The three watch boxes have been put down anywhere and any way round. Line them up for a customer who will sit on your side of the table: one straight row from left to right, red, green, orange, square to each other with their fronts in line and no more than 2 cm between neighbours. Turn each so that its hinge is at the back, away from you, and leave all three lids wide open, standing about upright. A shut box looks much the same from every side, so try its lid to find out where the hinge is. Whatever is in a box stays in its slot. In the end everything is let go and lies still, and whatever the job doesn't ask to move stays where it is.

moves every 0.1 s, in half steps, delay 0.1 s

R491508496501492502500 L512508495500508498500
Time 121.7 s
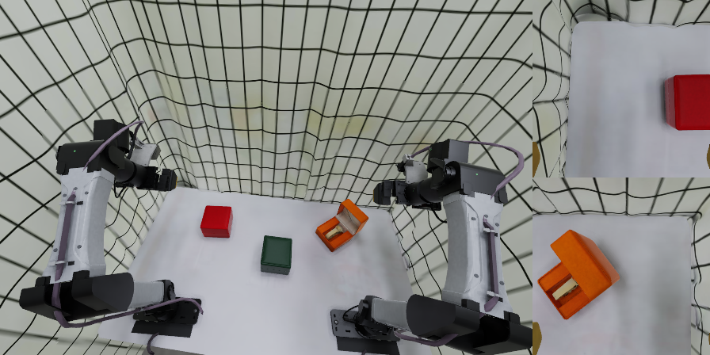C548 R597622341506588547599499489094 L418620355503587548600500494094

R481516493501484502500 L525516492500516498500
R464528487505472505500 L546528483503530495500
R453530484509462506500 L562528477510542494500
R441532479511454507491 L573530471510550492490
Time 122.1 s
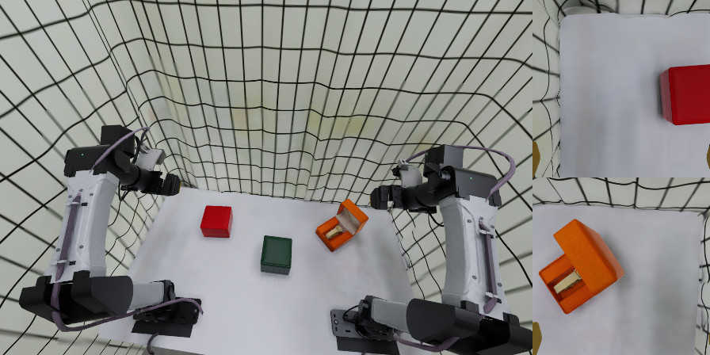C548 R594626339501589546600501496094 L421626354508589546599498487094

R435534481513448507491 L579530473511554490490
R433538481513446507479 L581536473511556490479
R429540480513444507484 L581538473511556490484
R426540481515444508477 L580538469511556490477
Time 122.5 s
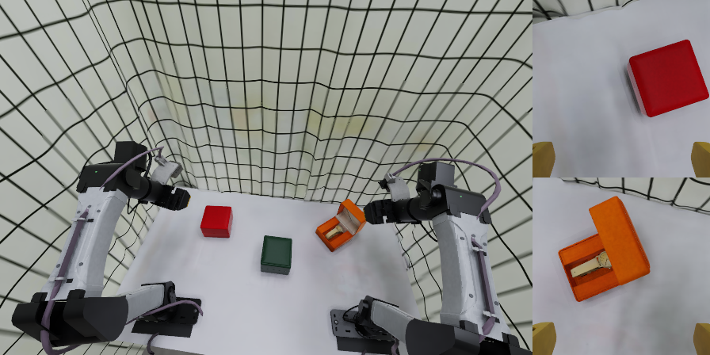C548 R587634335488587547598504517073 L432633350523587545592495462073

R424540481514444510484 L580536469511554490484
R425540479514444510476 L580536469511554490476
R425540479514444510483 L580536469511554488483
R427538479515444508476 L578538468511554488477
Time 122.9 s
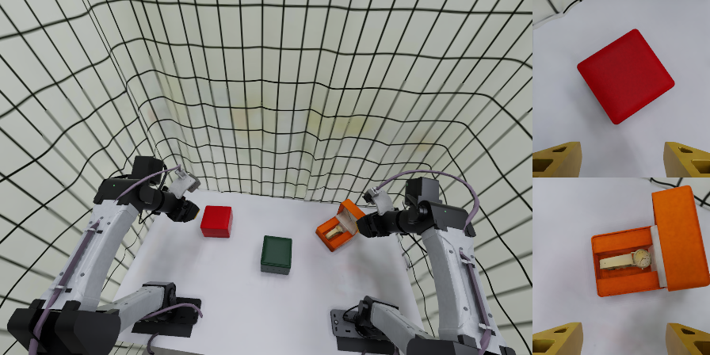C548 R578643332473585546591506542042 L444642345537584539579494439041

R427538479515444508484 L577538466511554488484
R429538478514444510479 L577536466511556490479
R430540476514444510486 L575534465509554490486
R430538476514446510486 L575534465509554488487
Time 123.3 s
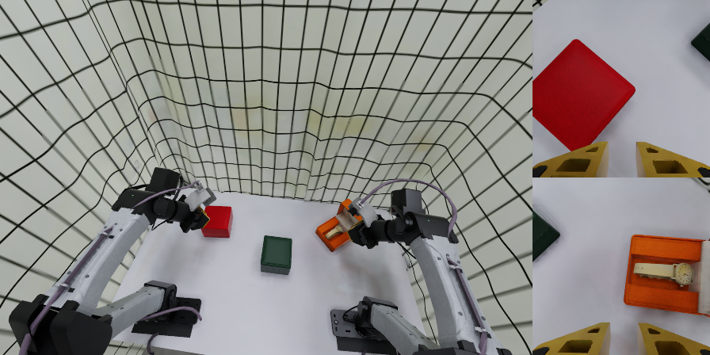C548 R570650329461582541579506562014 L454649341548582531562494422014

R430536476514446510493 L573536465509554488494
R432536474514446512500 L573540463507554487500
R434538475512446511500 L573542463505554489500
R434538475512446511500 L571542463505554489500
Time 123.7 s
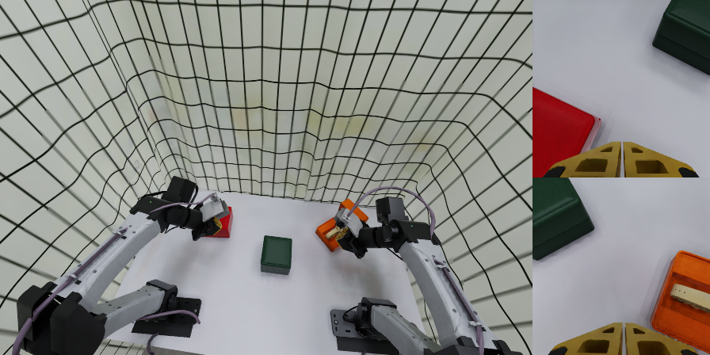C548 R560659325448579532557505582000 L466657336559578519535496406000

R436538475510450511500 L567538463505552489500
R452524479508462510500 L549524471502538490500
R457520481506468510500 L542520474502534490500
R461516484508470510500 L539518477502530490500
